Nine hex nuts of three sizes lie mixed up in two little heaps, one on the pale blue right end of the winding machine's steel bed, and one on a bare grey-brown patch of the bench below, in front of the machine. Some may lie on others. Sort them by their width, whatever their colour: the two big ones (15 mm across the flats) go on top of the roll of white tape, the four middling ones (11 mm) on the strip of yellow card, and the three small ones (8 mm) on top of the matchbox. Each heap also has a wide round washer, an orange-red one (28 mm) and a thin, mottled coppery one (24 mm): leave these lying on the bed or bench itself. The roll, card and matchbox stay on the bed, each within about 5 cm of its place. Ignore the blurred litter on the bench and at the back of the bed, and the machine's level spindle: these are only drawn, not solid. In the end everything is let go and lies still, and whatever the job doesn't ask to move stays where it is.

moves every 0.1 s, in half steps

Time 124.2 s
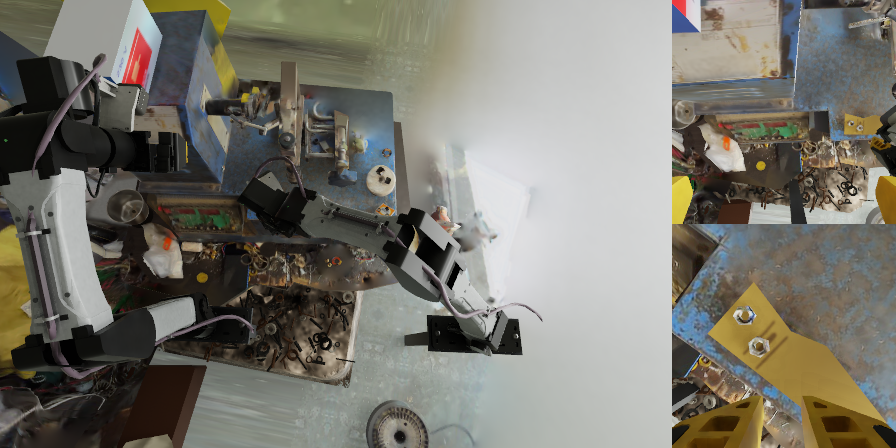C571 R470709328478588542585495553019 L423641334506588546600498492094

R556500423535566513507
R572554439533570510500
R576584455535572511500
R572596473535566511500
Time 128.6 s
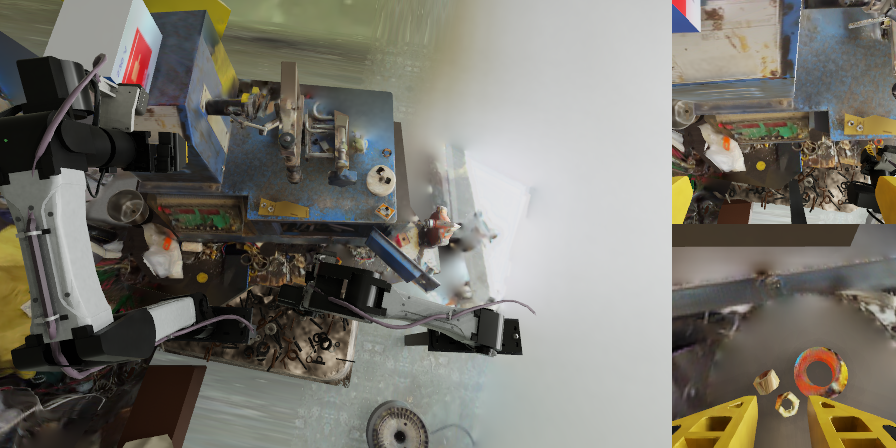C571 R499779312521565573597495477024 L423641334506588546600498492094

R506510499
R506508499
R504504501
hold
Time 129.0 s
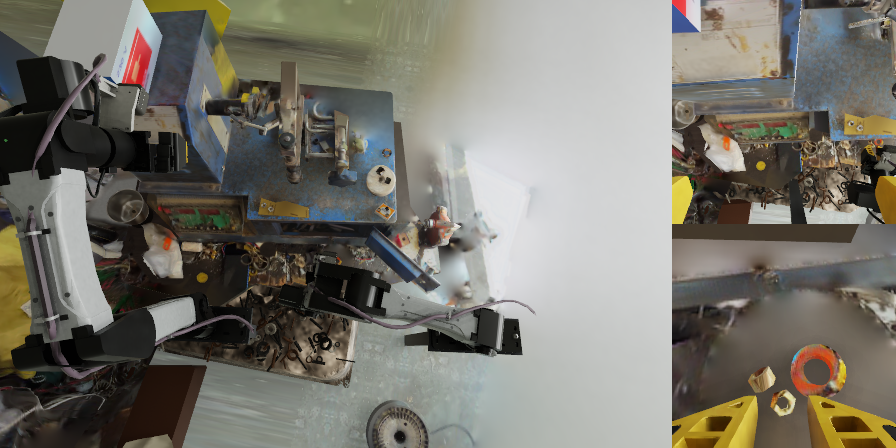C571 R500780312521566572597493478024 L423641334506588546600498492094

hold
hold
R502500500
R503500504
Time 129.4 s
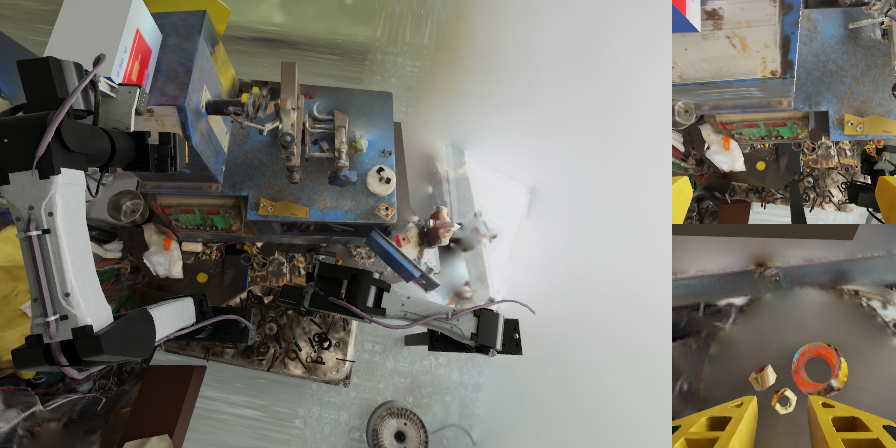C571 R499780312520566572597494479024 L423641334506588546600498492094

R503500504
R505500507
R507500505
R507500505
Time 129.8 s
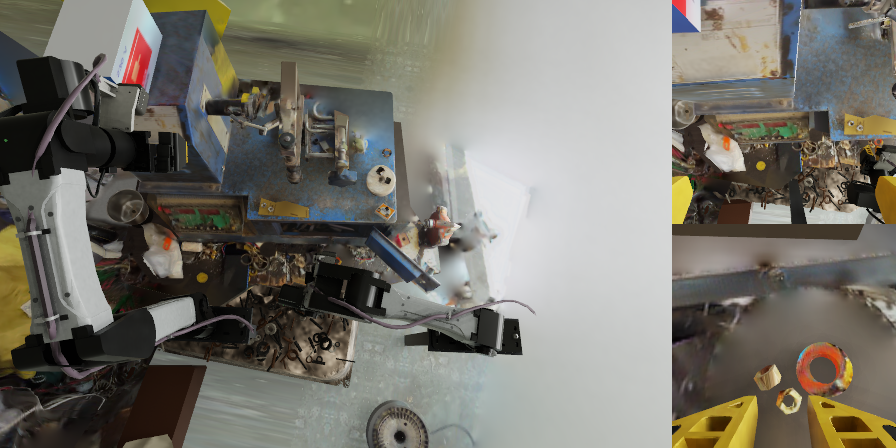C571 R499780312520566572598494479024 L423641334506588546600498492094

R507500505
R507500505
R507498505
R506500503
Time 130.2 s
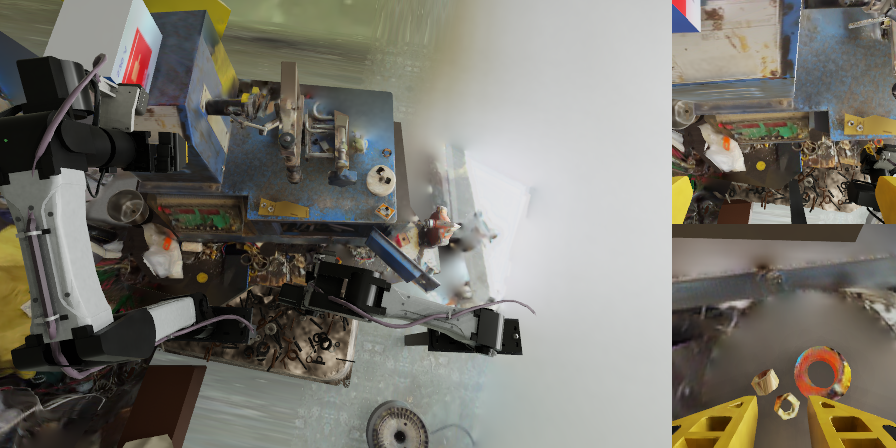C571 R500780312520566572597493479024 L423641334506588546600498492094

R506498501
R502498500
hold
R498498502
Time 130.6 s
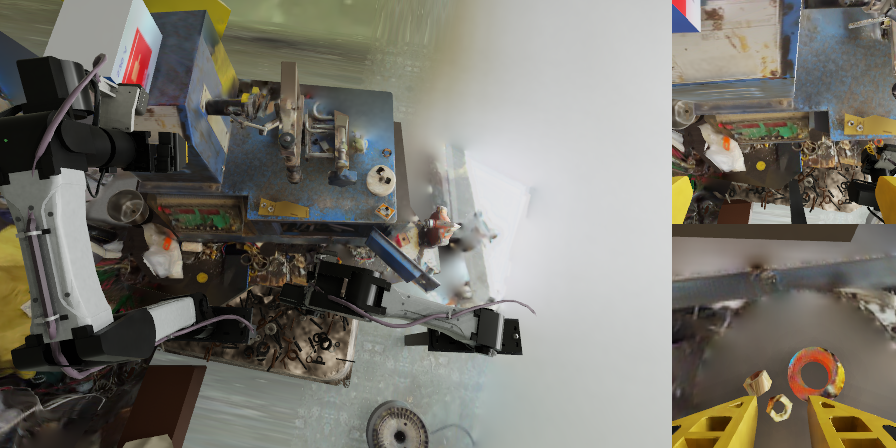C571 R500781312521566572597493479024 L423641334506588546600498492094

hold
R498498502502502502495
R498498502502502502495
R498498502500502502491
R498498502500502502491
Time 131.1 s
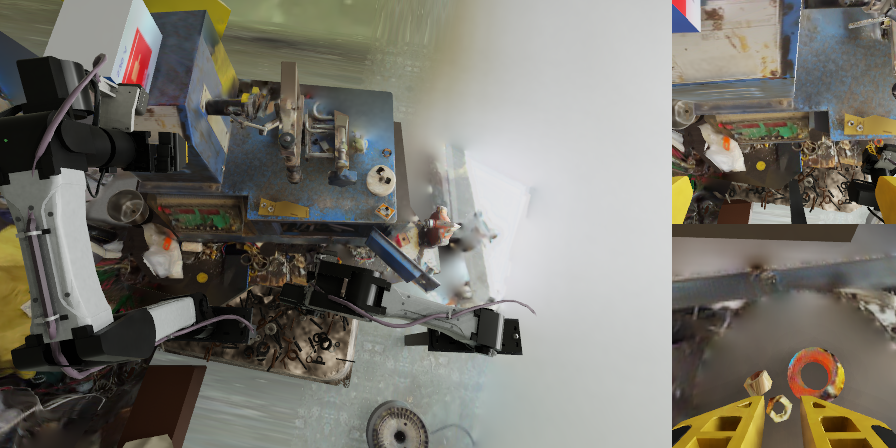C571 R500781312521566572597493479015 L423641334506588546600498492094

R498498500502502502492
R496498499502500502495
R496498499
R496498499
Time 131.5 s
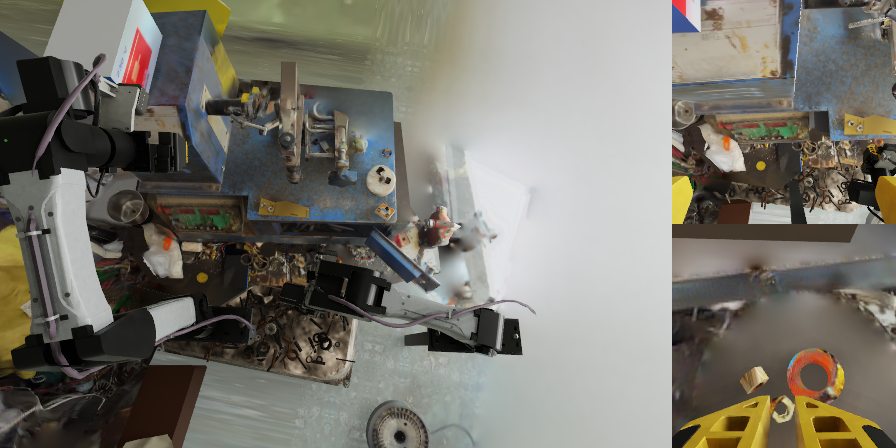C571 R500781312521566572597493478011 L423641334506588546600498492094

hold
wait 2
R490490501502500502495
R485484504501500504506
R479470505501500506500
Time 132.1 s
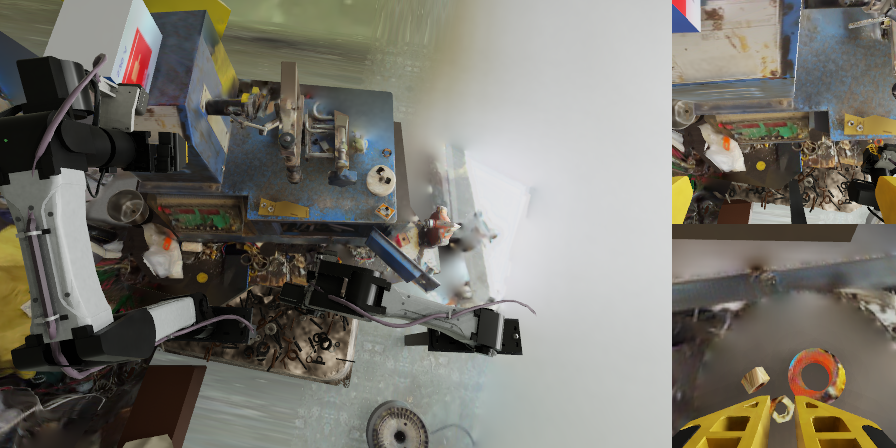C571 R500781312521566572597494478011 L423641334506588546600498492094

R473456507503500508500
R473420507503500508500
R473386505503500508500
R462346501503494506500
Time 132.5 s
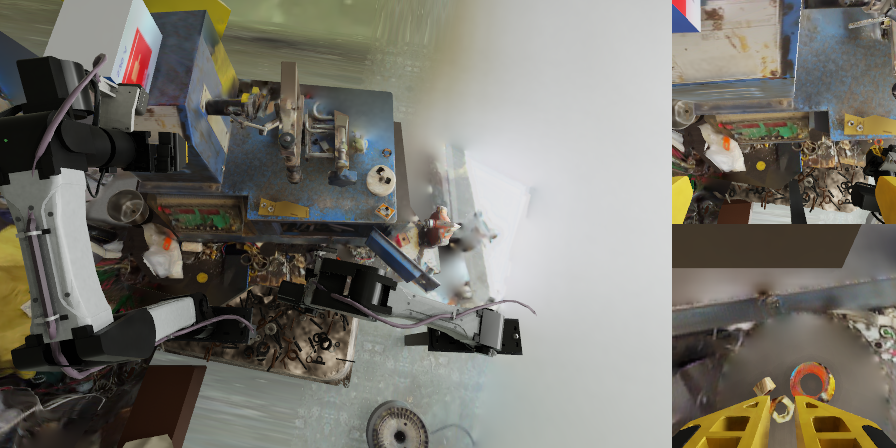C571 R499770313520566572597495478011 L423641334506588546600498492094

R450324500503492506500
R442316499503488506500
R436316496503482506500
R436320498504478502500
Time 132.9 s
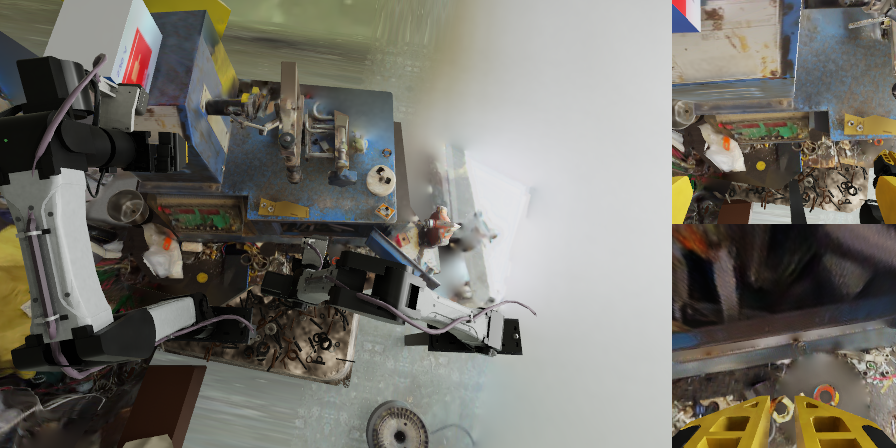C571 R491742314515566573598499481011 L423641334506588546600498492094

R437322502504476499500
R430326525504476501500
R417322546503474504500
R420344574501472504500
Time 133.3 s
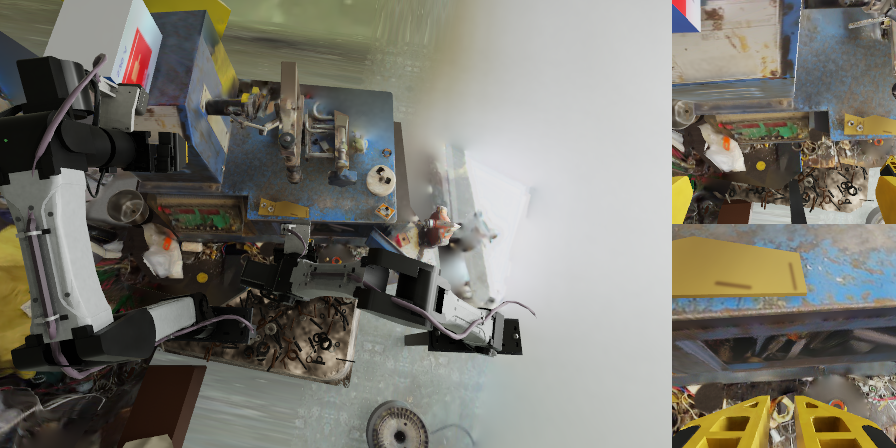C571 R481718317507565575600500491011 L423641334506588546600498492094

R431368596500474502500
R454426595499476496500
R464470576497478496500
R473510541495480493500
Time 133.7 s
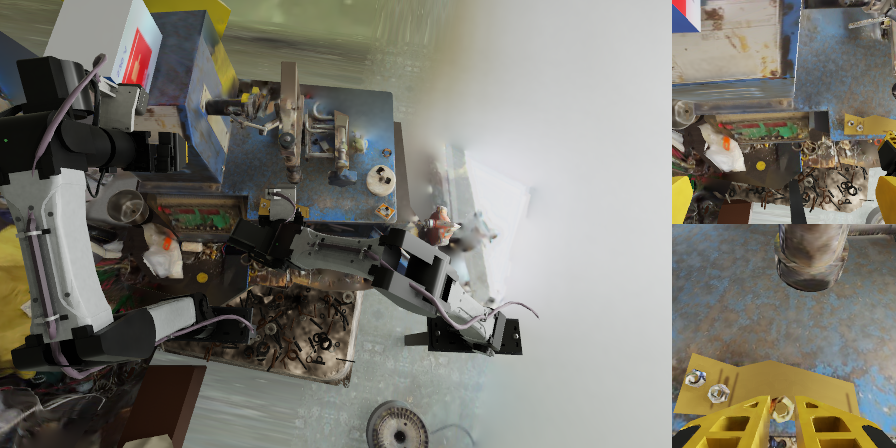C571 R474706332500564577600503498011 L423641334506588546600498492094

R477534519495484491500
R485544508493488491500
R489542505495490493500
R491526505497494496500
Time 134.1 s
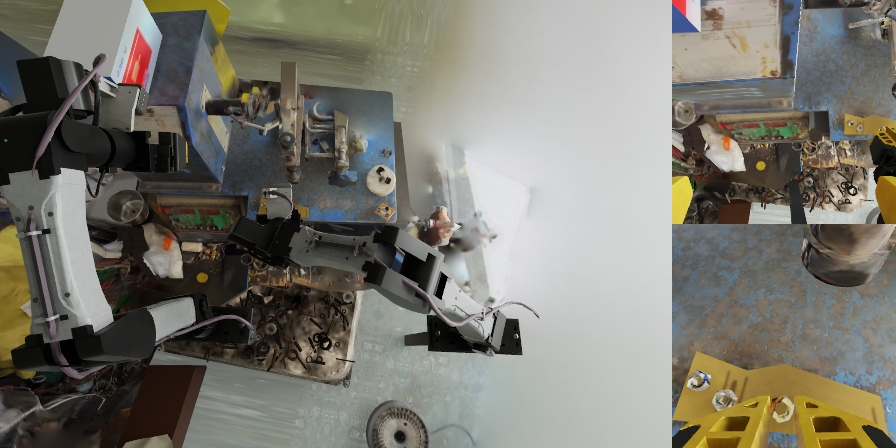C571 R472709333497565576600502502011 L423641334506588546600498492094

R498522504497494496500
R502522502495496493500
R502524502495496493500
R504524502495496493500
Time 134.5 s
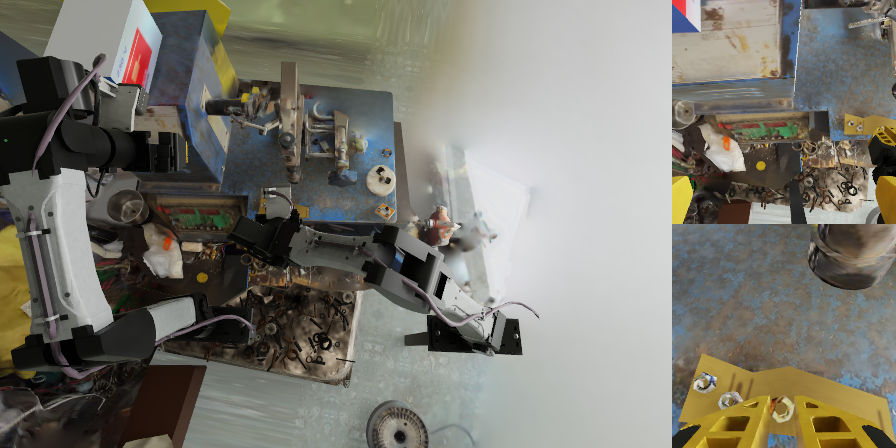C571 R471709334497564576600503502011 L423641334506588546600498492094

R504524502495496493500
R504522502495496493500
R504522501495496493500
R502518500497496494500
R500512500
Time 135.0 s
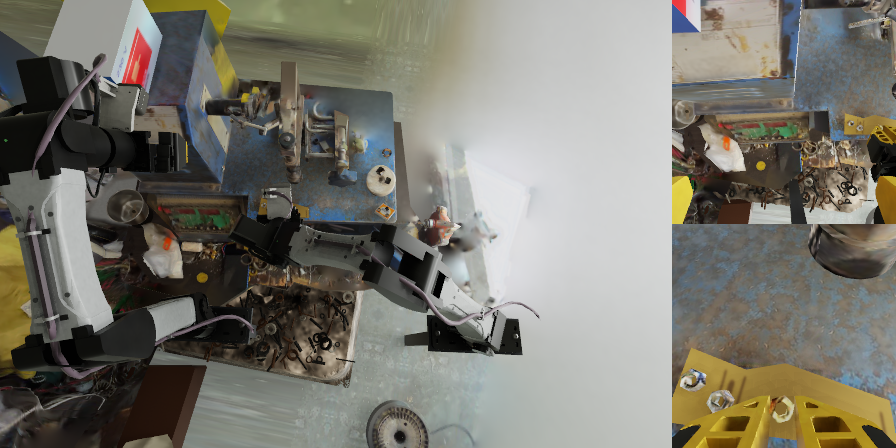C571 R472712334497566575600500504011 L423641334506588546600498492094

R500504500
hold
hold
hold
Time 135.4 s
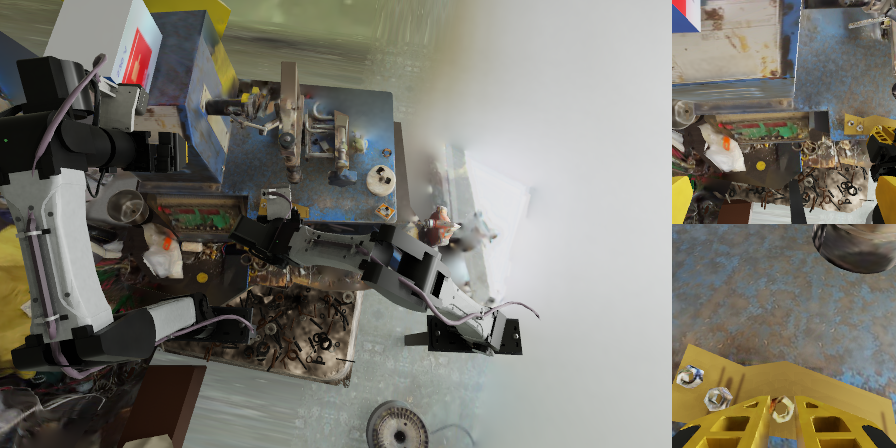C571 R472713334497566575600499505011 L423641334506588546600498492094

R500502500500502500490
R500506500
R500508500
R498506502
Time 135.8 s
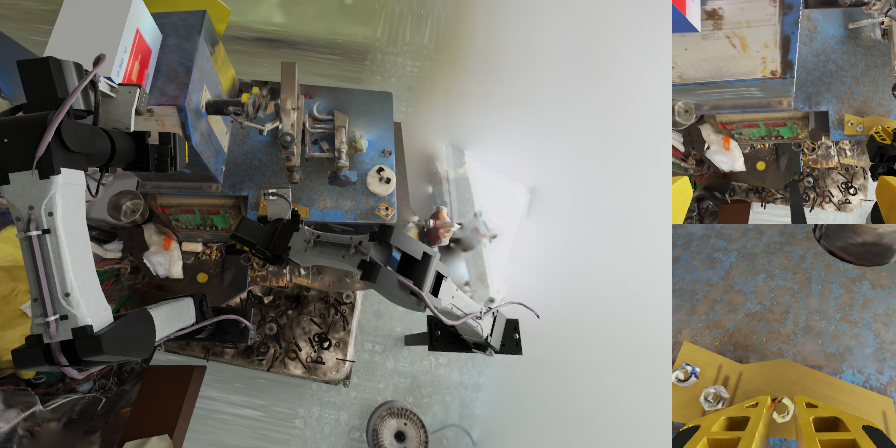C571 R472714334498567575600498505011 L423641334506588546600498492094

R498504502
hold
R498498502500500502514
R498496502502500502507
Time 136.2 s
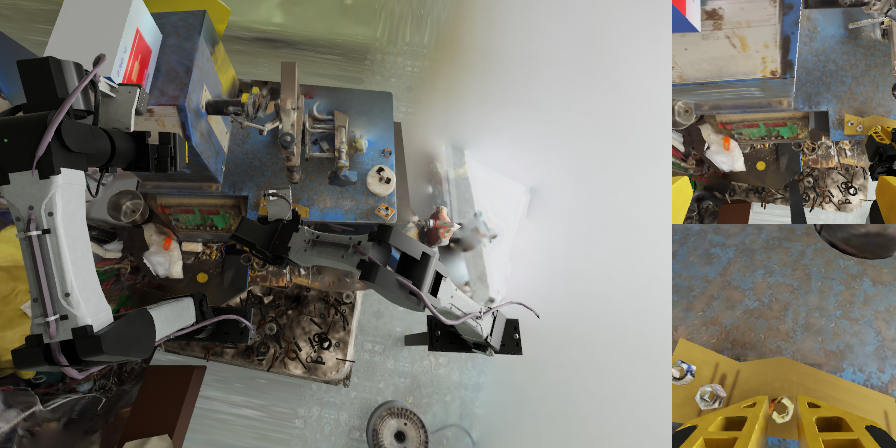C571 R472714334498567575600498505016 L423641334506588546600498492094

R498496502
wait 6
R500490500
R500480500502500502500
R500462500501500504500
R500446500503500506500
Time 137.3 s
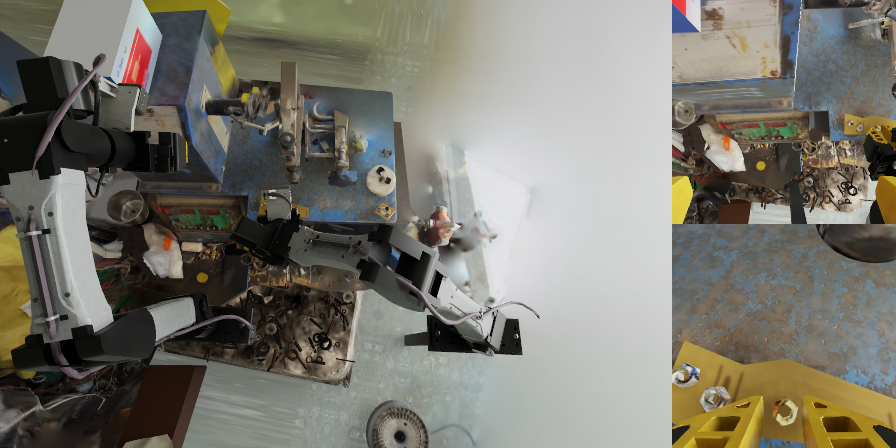C571 R472714334498566575600498505018 L423641334506588546600498492094

R505424491503496504500
R508400483506492503500
R518404458511480495500
R525422435514468488500
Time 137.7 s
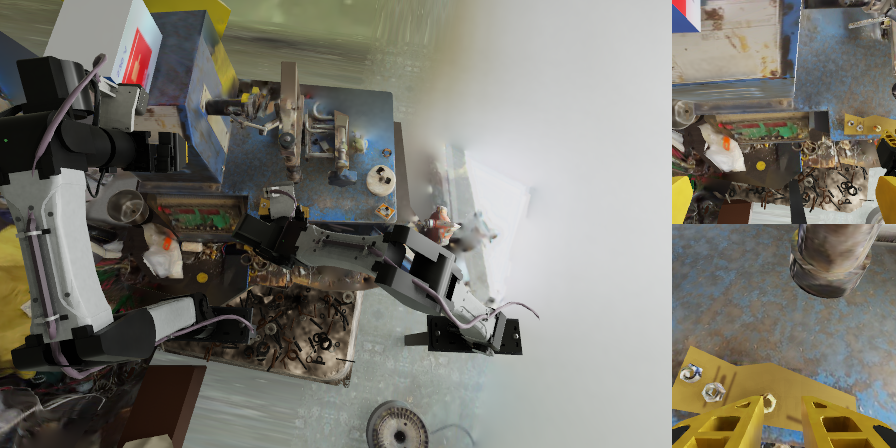C571 R476706331495565576600497509018 L423641334506588546600498492094

R535478418517458478506
R536522406518452472506
R544574411516450468500
R547606419516452468500
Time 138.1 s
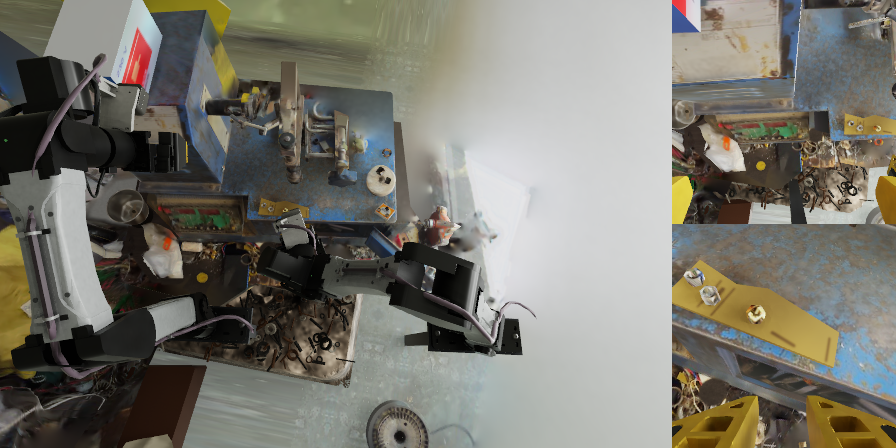C571 R482714318482559579594488531023 L423641334506588546600498492094

R547624435510456469500
R546644443506460469500
R549672462492464467500
R550684474480466469500
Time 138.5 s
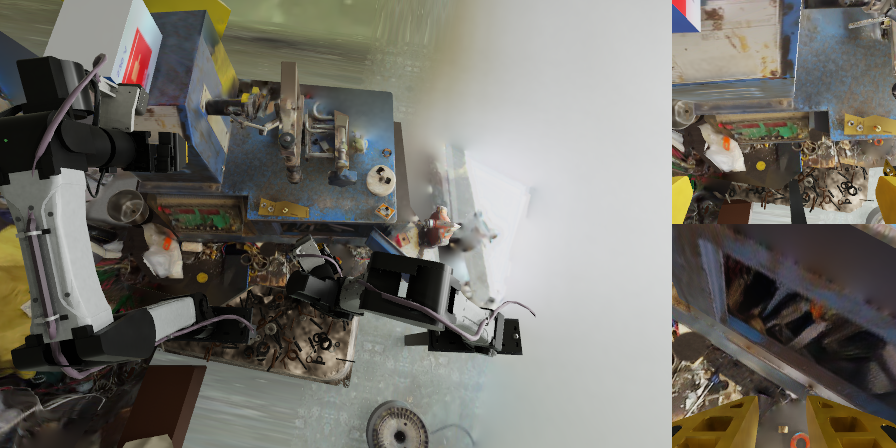C571 R489737312474559577586477546023 L423641334506588546600498492094

R541676497465470477500
R538668521456476484500
R525640523457480490500
R498612518462482499500
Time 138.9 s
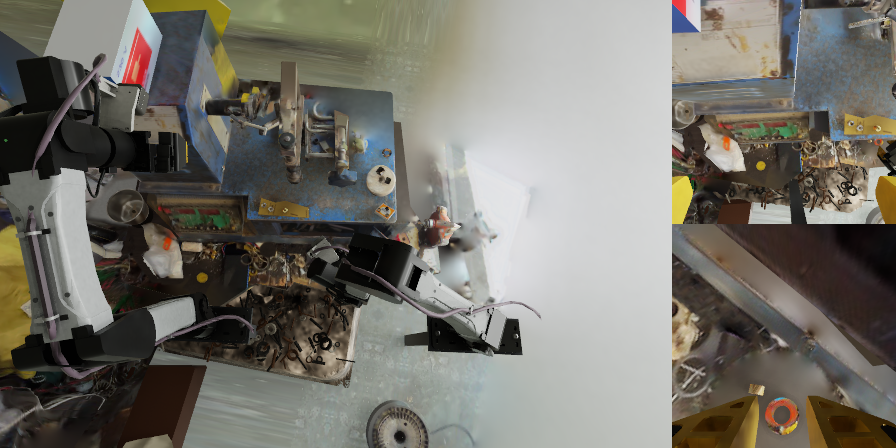C571 R500764316478575562579477556023 L423641334506588546600498492094

R475574505473482505500
R472552500481486508500
R476536495489488507500
R480526495491492505500
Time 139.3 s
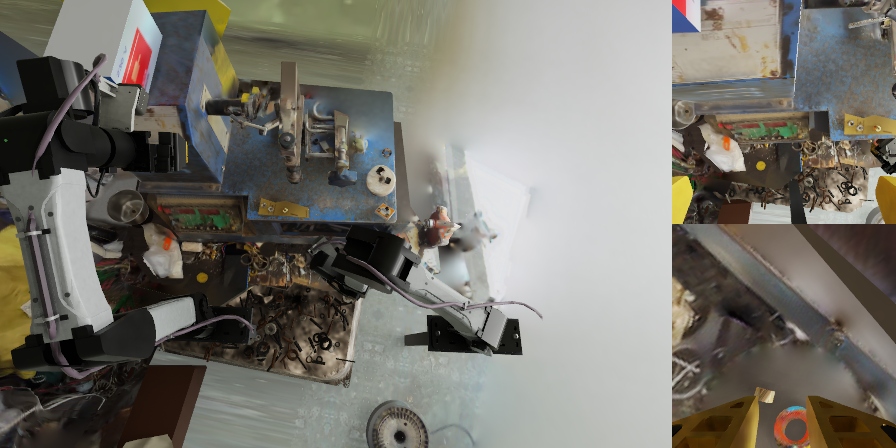C571 R499773317474580554577483562023 L423641334506588546600498492094

R482518498494494503500
R484512500496496503500
R486508500
R488508498
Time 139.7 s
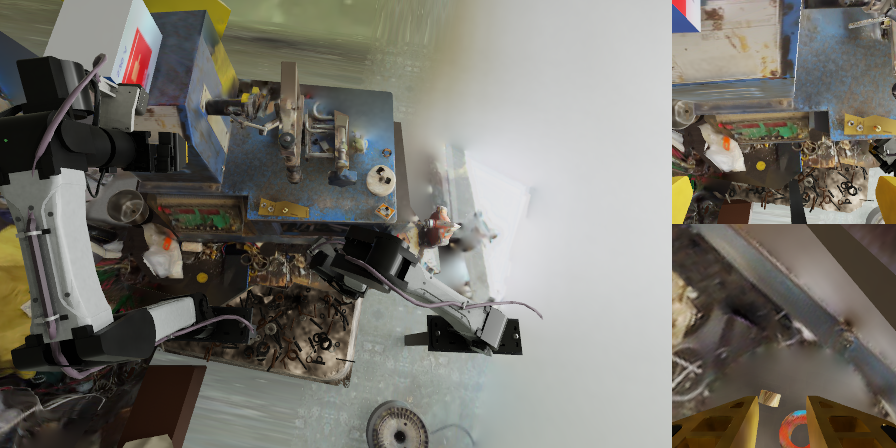C571 R498774317473580553576484563023 L423641334506588546600498492094

R488506498
R488506498
R488506498
R492504499
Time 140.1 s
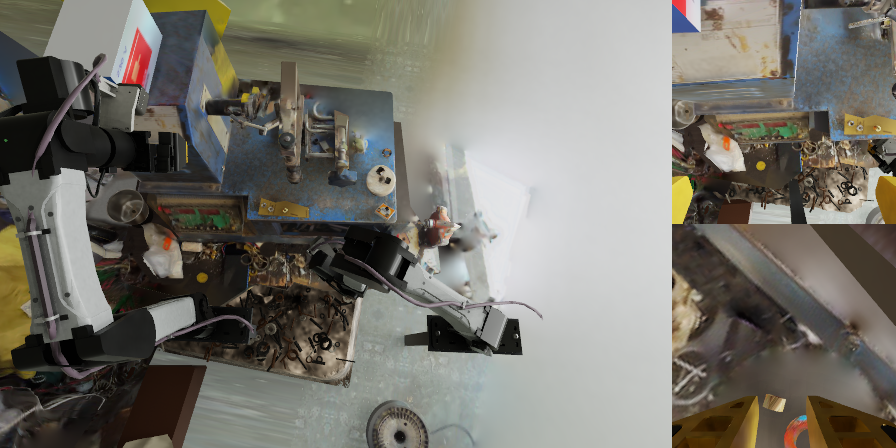C571 R497774317472581552576485563023 L423641334506588546600498492094

R494502497
hold
hold
hold
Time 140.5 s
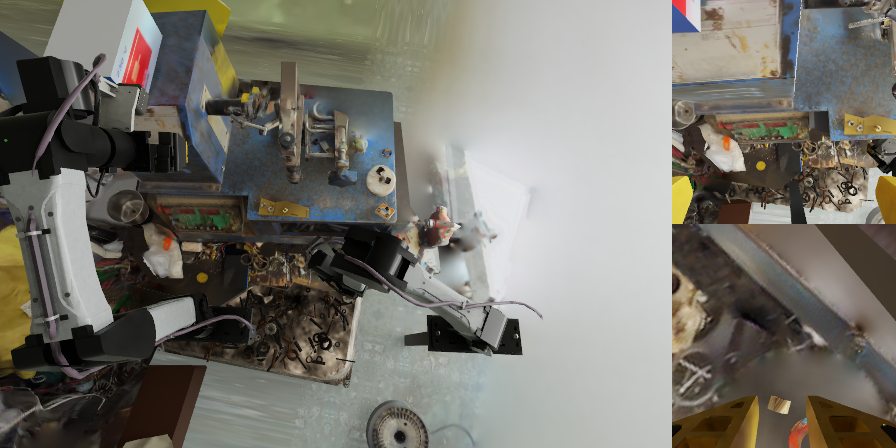C571 R496775316472581552575486564023 L423641334506588546600498492094

hold
R500502500501498506500
R500504502502496512500
R502510500502494514500
R513520496501492510500
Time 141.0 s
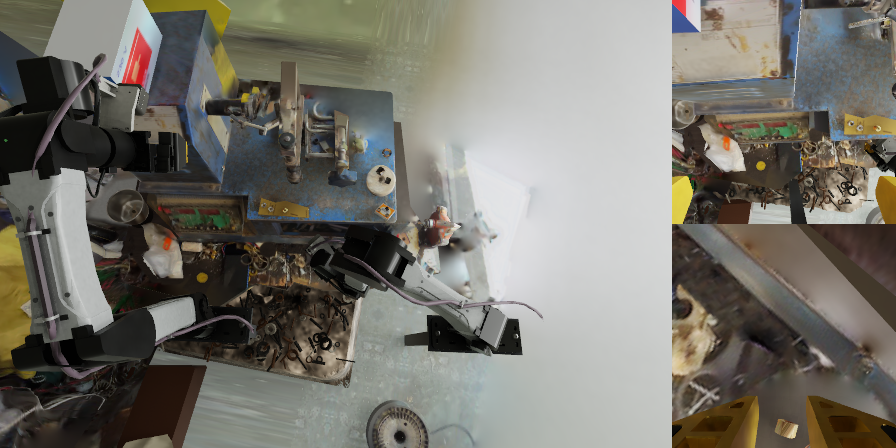C571 R494774318464576553576491565023 L423641334506588546600498492094

R518530488497492506500
R518532488496494501500
R513526490
R505516493
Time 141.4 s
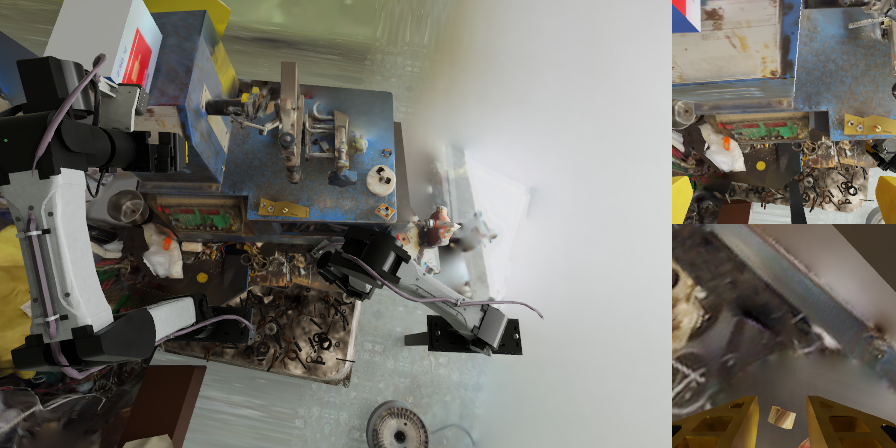C571 R496780317462577551574493567023 L423641334506588546600498492094

R498508500
R494502503
R494500503
R496498501
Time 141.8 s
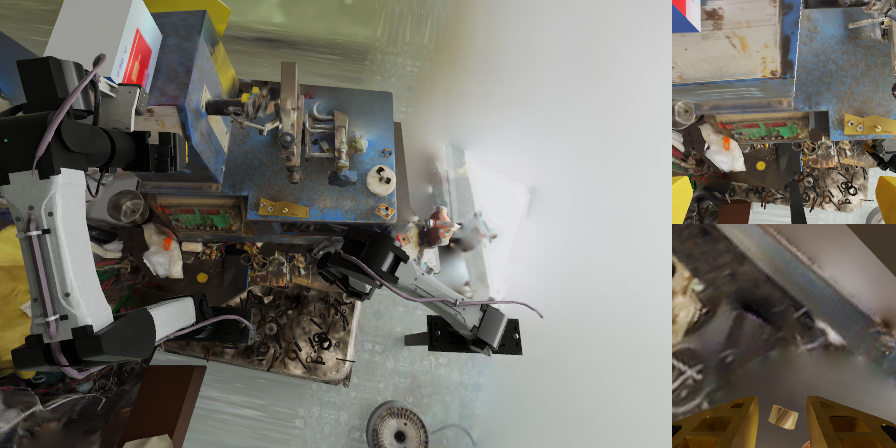C571 R496781317462577551574493567023 L423641334506588546600498492094

hold
hold
hold
hold
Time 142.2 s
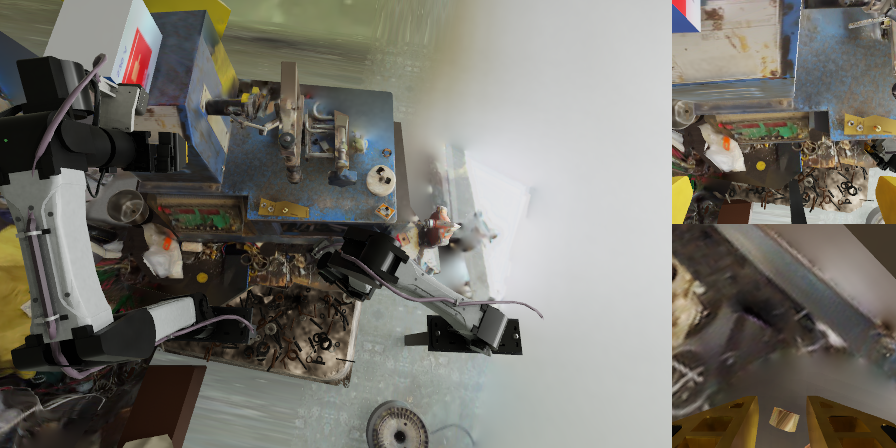C571 R496781317461577551574493567023 L423641334506588546600498492094

hold
hold
hold
R502500500500500500495
R502500500500500500495
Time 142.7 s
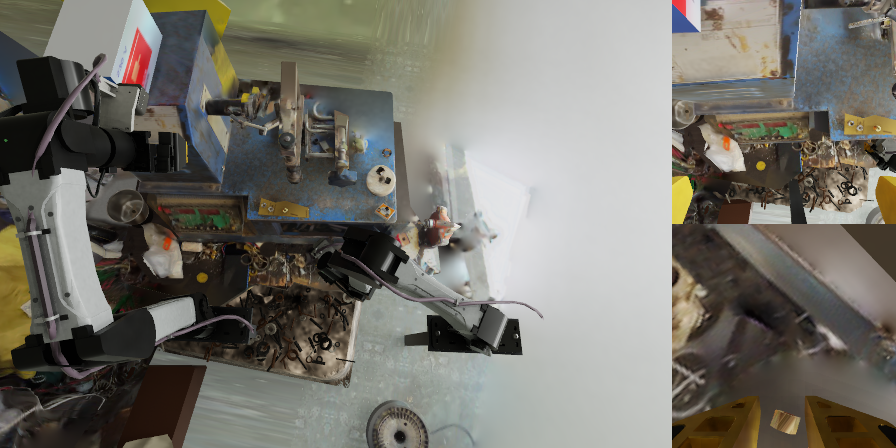C571 R496781317461576551574493567020 L423641334506588546600498492094

R502502498500500500491
R502502498500500500491
R502502498500500500494
hold
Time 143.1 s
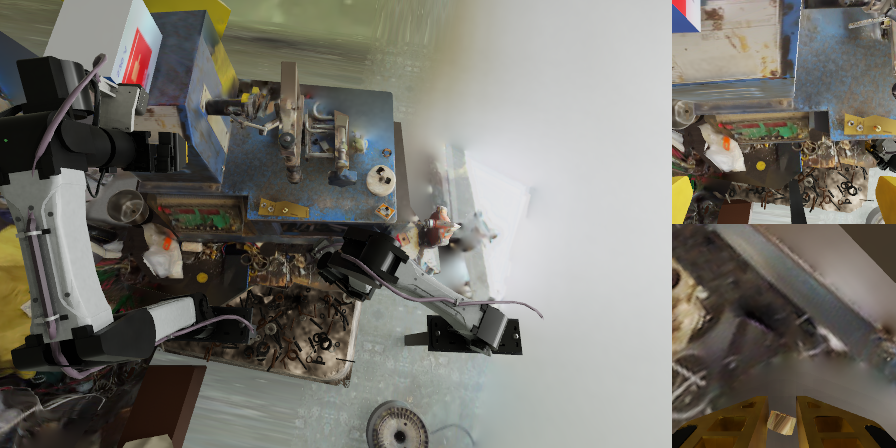C571 R496780317460576551574494567013 L423641334506588546600498492094

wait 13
R498494502500500500495
R491488505502500502506
R489472507
R487458508503500504500
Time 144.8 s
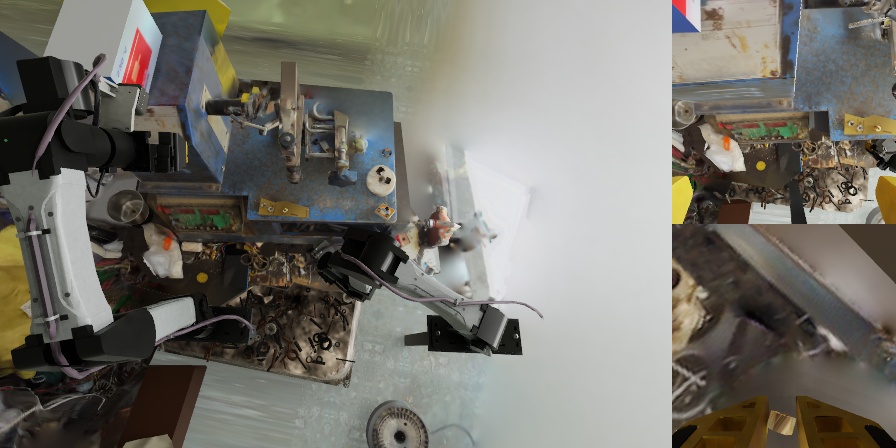C571 R496780317460576551574493567012 L423641334506588546600498492094

R485430508
R478402511503500506500
R457364503511504509500
R440338492519510512500
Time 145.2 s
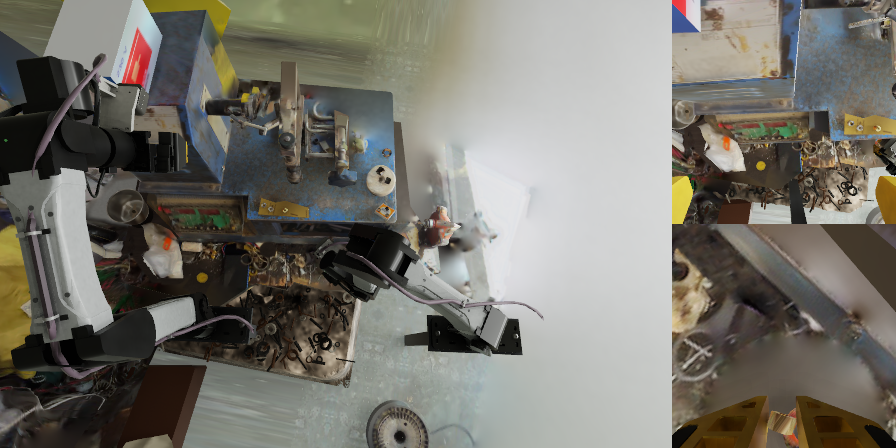C571 R499771314464579550574491567012 L423641334506588546600498492094

R435322475527518510500
R432314461529524510500
R434304479531526512500
R437294500528528516500
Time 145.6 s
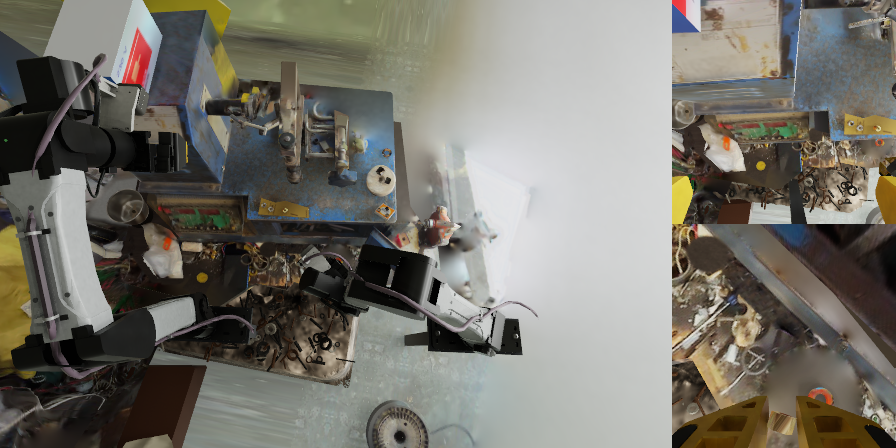C571 R492749306471576558574480564012 L423641334506588546600498492094

R439290533524524517500
R427284551519518523500
R423290579511510528500
R431302598503506527500
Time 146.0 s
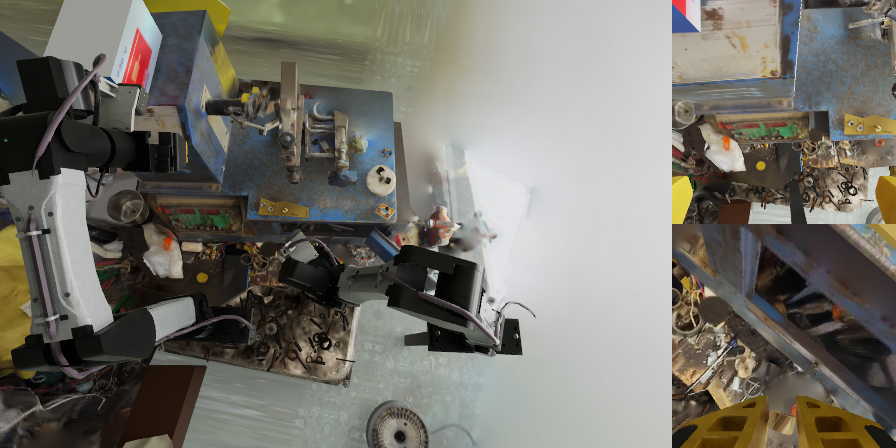C571 R485724311474574562578478558012 L423641334506588546600498492094

R450340619493502525500
R458370624487496525500
R463418596485492522500
R465450572489490521500
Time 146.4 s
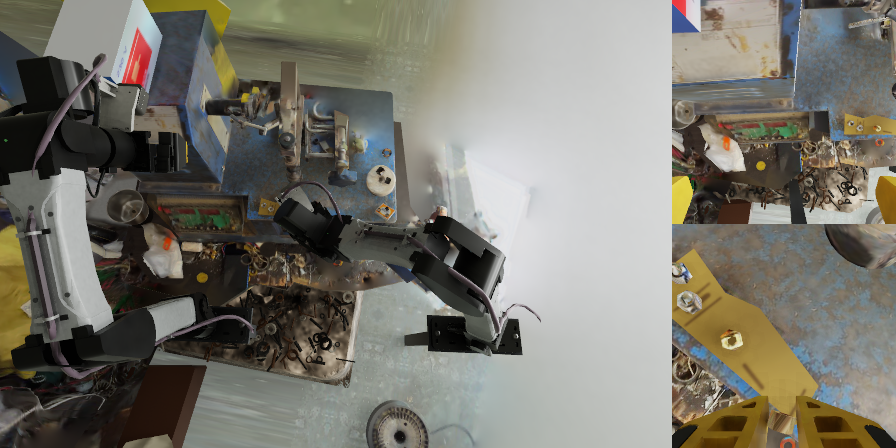C571 R483710331471576558582488556012 L423641334506588546600498492094

R467484536492488513500
R476510517495490507500
R478506511497494508500
R480492512501496508500
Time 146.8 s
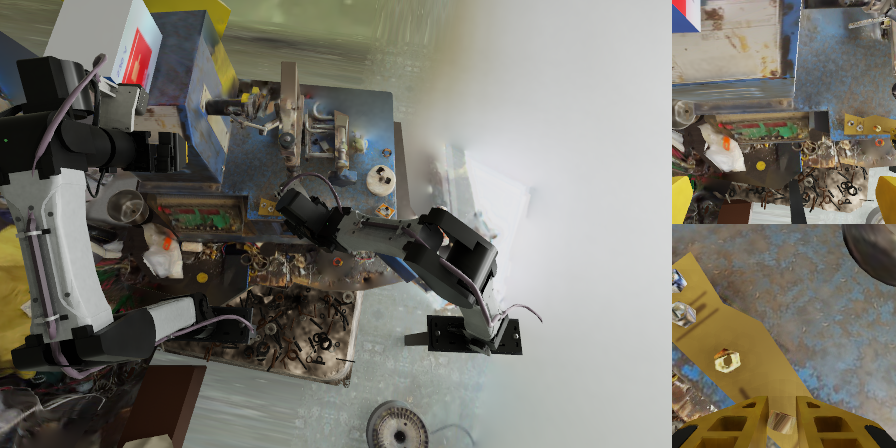C571 R481714333467578553579492560012 L423641334506588546600498492094

R484484512503498508500
R486484512503500506500
R491484511
R491484511
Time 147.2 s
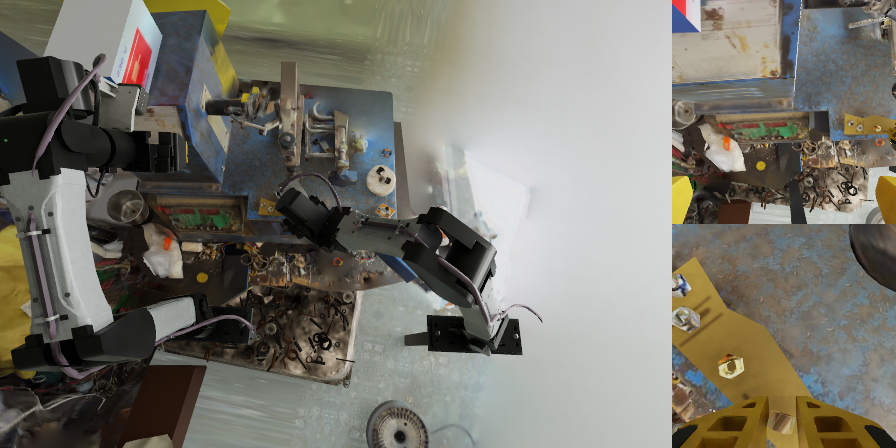C571 R480714333466578553579493561012 L423641334506588546600498492094

R491484511
R491484511
R491484511
R491484511
R491484509
R493486507
R493488505
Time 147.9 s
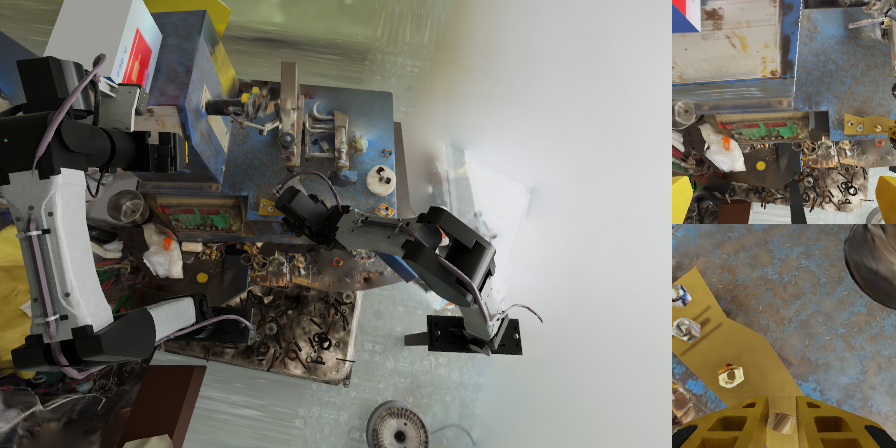C571 R480714334466577553579494560012 L423641334506588546600498492094

R496490503
R498492502
R498496500
hold
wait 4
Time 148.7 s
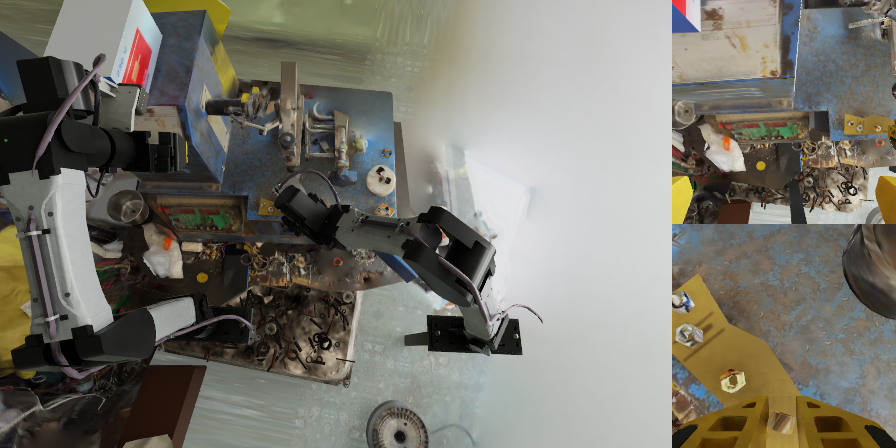C571 R479713334465577554580494560012 L423641334506588546600498492094

R500500500500500500490
R500504500
R500506500
R502508498
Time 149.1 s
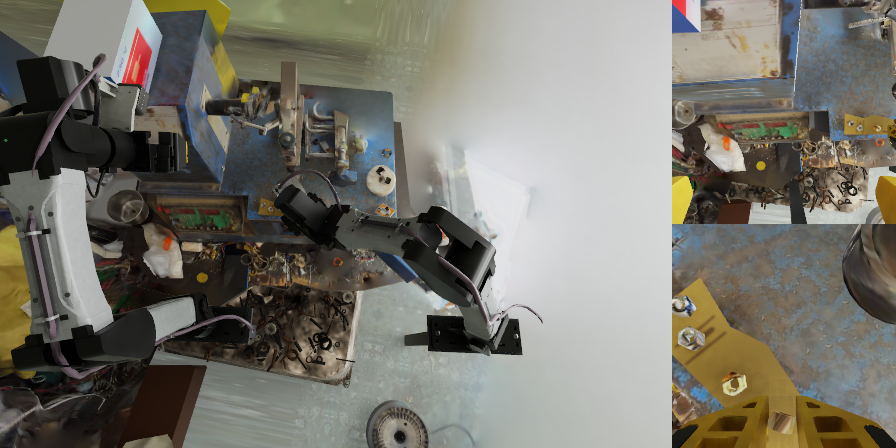C571 R479713335465576554580494560012 L423641334506588546600498492094

R502510498
R504512497
R504512497498500498514
R504512497498500498510
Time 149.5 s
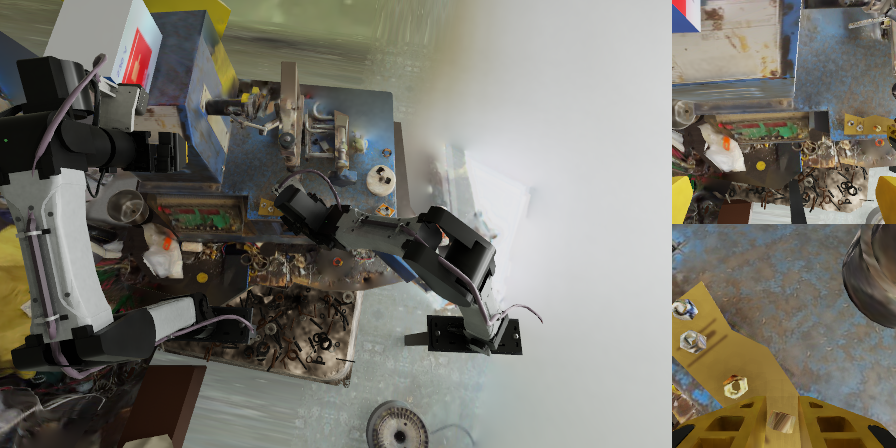C571 R478712335464576554580494560019 L423641334506588546600498492094

R504512497499500496506
R504512497
R504512497
R504512497
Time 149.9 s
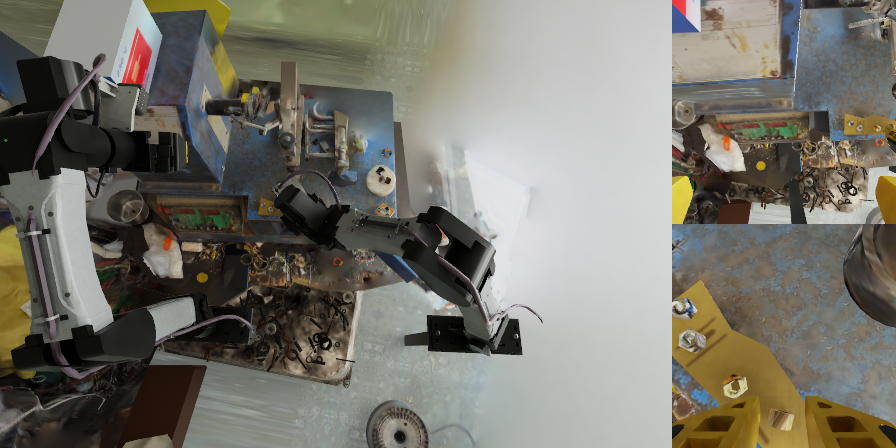C571 R478713335464576554580494560021 L423641334506588546600498492094

R504510497
R504506499
R504504499
R502494498500500500500
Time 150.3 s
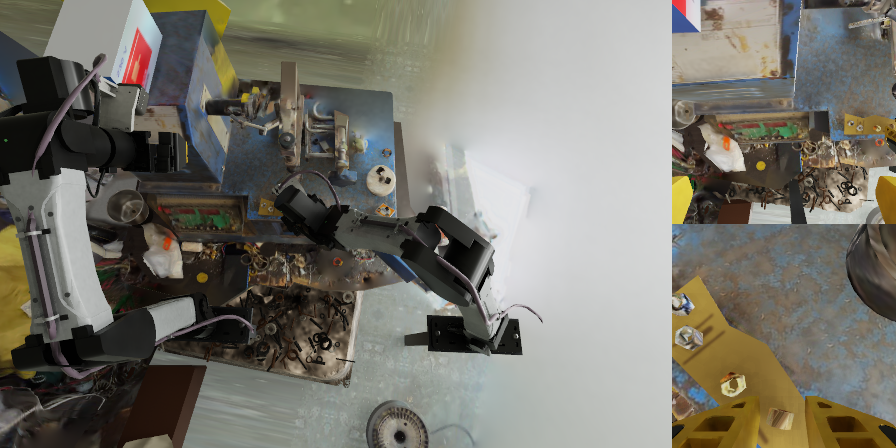C571 R479713335465577554580494560021 L423641334506588546600498492094

R500484500502500502500
R500464500503500504500
R500446500503500506500
R490430497505502505500
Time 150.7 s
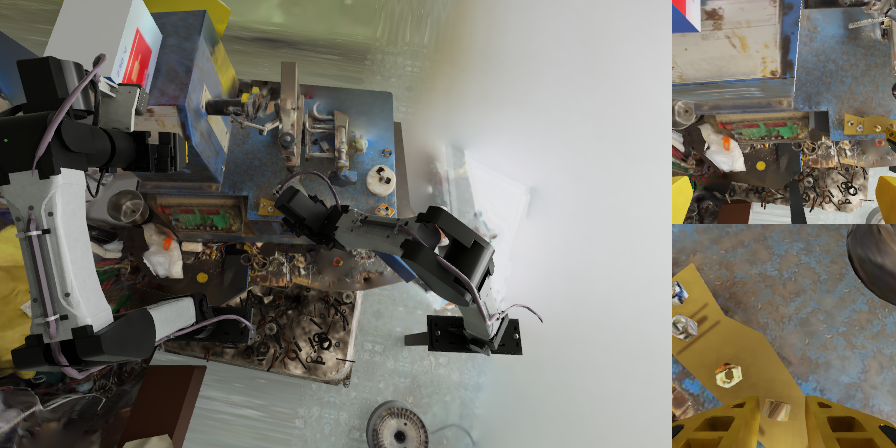C571 R480715334467579552579493560021 L423641334506588546600498492094

R476410495509502507500
R445410487518508504500
R421418472522514499500
R436426462520512503500
